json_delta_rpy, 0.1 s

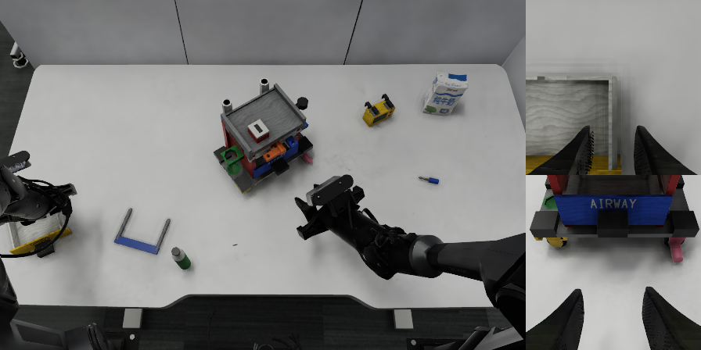R 297 -70 86, 66 50 -57, 60 -80 0, 40. L 272 448 67, 24 11 -97, 45 -89 1, 27. Camera -14 16 840, 43 1 -90, 2 -100 0

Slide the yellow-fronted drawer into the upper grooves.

{"left": {"position": {"x": 1.4, "y": 0.3, "z": -7.1}, "grip": 0.26}}
